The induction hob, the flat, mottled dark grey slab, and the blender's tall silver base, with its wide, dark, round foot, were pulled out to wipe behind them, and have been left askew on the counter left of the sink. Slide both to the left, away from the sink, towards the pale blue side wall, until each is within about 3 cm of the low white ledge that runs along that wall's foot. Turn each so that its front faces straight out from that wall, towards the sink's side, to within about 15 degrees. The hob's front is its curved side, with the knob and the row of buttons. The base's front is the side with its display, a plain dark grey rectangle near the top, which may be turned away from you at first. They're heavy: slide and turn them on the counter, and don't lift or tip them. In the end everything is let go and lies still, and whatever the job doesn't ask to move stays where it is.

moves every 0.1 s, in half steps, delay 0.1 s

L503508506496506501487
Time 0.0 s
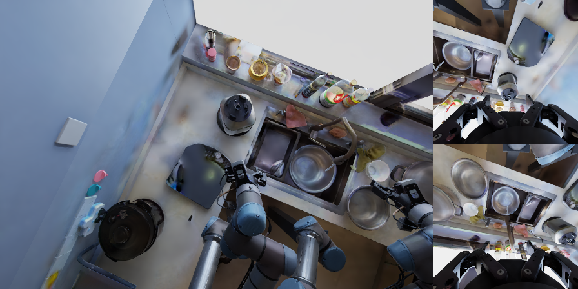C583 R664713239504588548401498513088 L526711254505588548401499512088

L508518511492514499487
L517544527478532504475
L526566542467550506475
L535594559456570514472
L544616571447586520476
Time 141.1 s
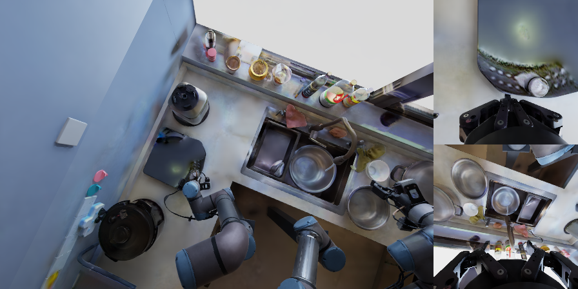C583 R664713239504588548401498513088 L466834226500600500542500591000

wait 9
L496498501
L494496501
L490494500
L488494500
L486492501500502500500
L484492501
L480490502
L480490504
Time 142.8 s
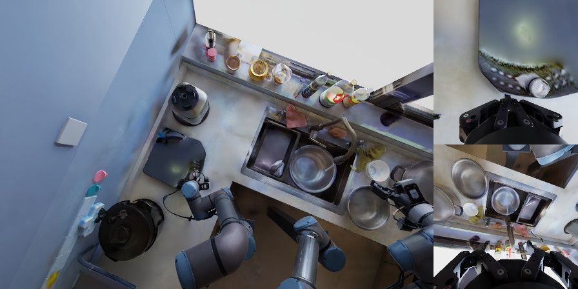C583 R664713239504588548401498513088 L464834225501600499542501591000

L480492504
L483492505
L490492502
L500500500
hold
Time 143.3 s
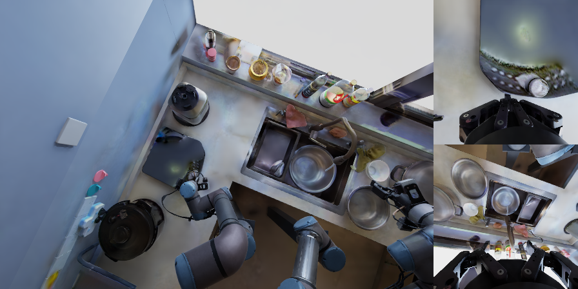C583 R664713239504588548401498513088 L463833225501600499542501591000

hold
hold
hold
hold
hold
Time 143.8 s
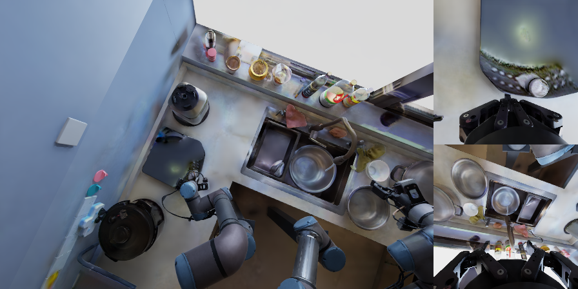C583 R664713239504588548401498513088 L463833225500600499542500591000

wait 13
L506490497
L509482492
L512462490
L514446487
L512442488
L510442490
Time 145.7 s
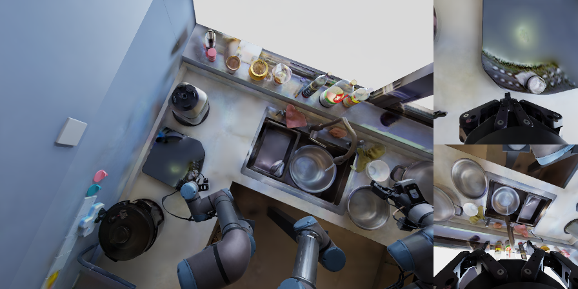C583 R664713239504588548401498513088 L464829224500600500542500591000

L515454503
L519466515
L539468548500500498514
L555466577500500498514
L577460610500500498529
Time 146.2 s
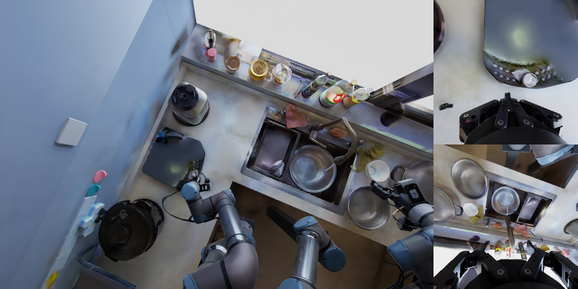C583 R664713239504588548401498513088 L467823226500600499542500591000

L595452633500500500529
L604438646500500500533
L609426651500500500530
L604406646500500500533
L600388638500500500529
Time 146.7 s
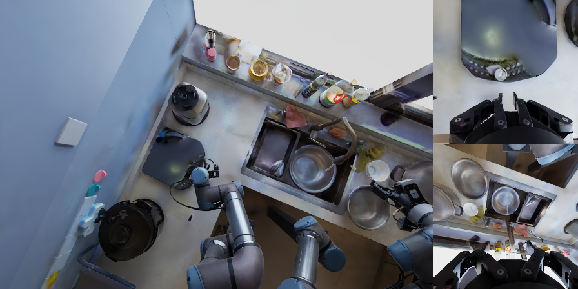C583 R664713239504588548401498513088 L480815245501600499542500591035

L595368629500500500533
L589354622500500500529
L585344619500500500533
L584338615500500500529
L576344606500500500518
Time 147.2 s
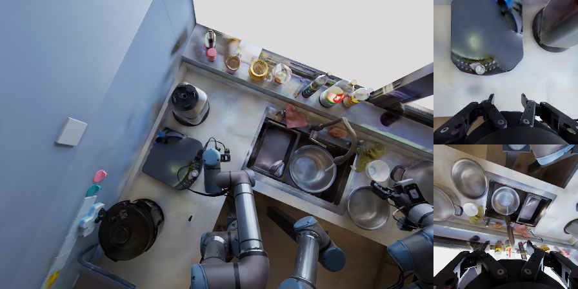C583 R664713239504588548401498513088 L494796265501600499543501591071

L571352599500500500515
L557382579
L546408561
L530440539
L518466523
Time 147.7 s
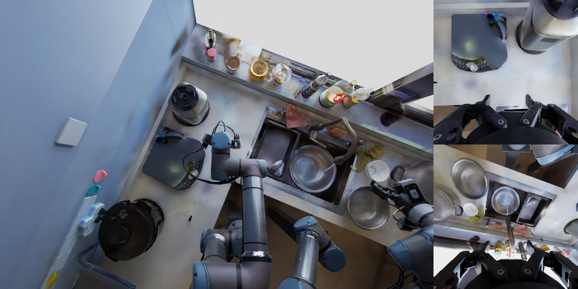C583 R664713239504588548401498513088 L504776279501600499543501590087

L510482510
L505492505
hold
hold
hold
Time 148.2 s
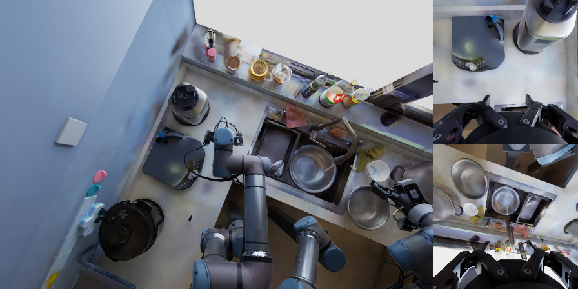C583 R664713239504588548401498513088 L506772281501600499543501590087

L498504498
L498504498
L498504498
L498502498
hold
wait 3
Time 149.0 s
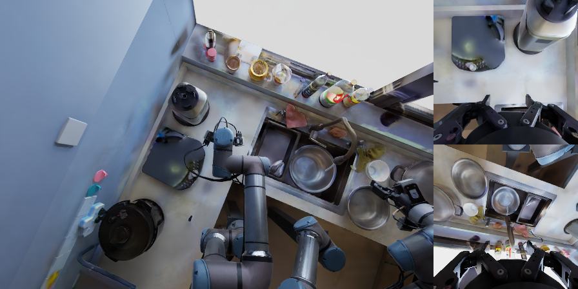C583 R664713239504588548401498513088 L505773281501600499543501590087

hold
hold
hold
hold
hold
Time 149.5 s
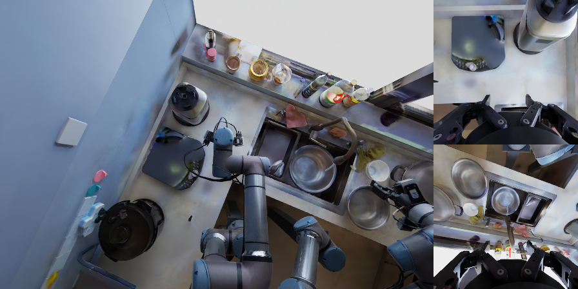C583 R664713239504588548401498513088 L505773281501600499543501590087

hold
hold
hold
hold
hold
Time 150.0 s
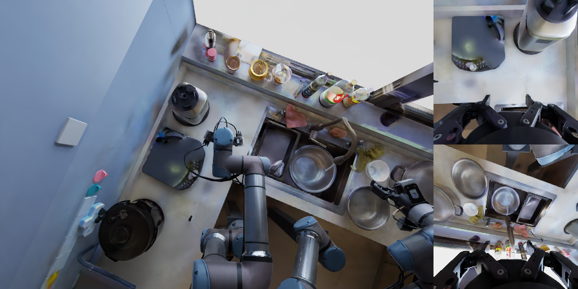C583 R664713239504588548401498513088 L505773281501600499543501591087

done
